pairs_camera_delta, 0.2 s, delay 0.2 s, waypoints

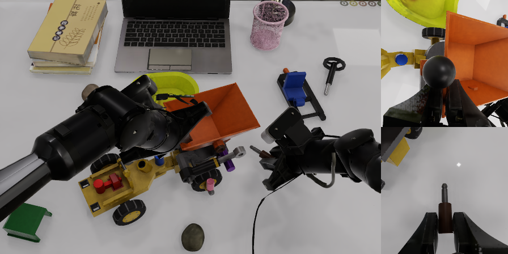R 163 63 775, -43 10 90, 70 -60 40, 15. L -18 22 669, 34 15 93, 83 -51 -22, 3. Camera 726, 0 -56 -83

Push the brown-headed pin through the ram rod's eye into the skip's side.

R: position x=+11 y=+10 z=-8 rotation rx=+0.3 ry=-0.1 rz=+0.1 grip=-15 | L: position x=+0 y=+0 z=+0 rotation rx=-0.2 ry=-0.1 rz=-0.3 grip=-3
